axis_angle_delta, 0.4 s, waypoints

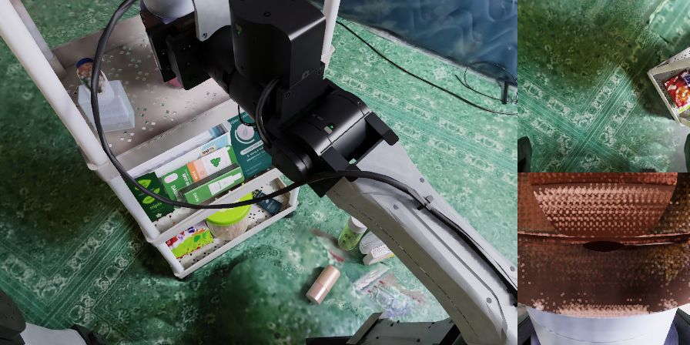R 347 42 662, 82 57 -4, 57 -82 1, 76. L 269 395 489, 46 -1 -89, 2 -100 2, 98. Camera -35 -34 945, 49 -2 -87, -4 -100 0

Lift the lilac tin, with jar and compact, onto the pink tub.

right position: -0.3 -0.2 -0.4; rotation: 0.78 0.62 0.02 1.0; gripper: 6.6
left position: 0.0 0.0 0.0; gripper: 9.8
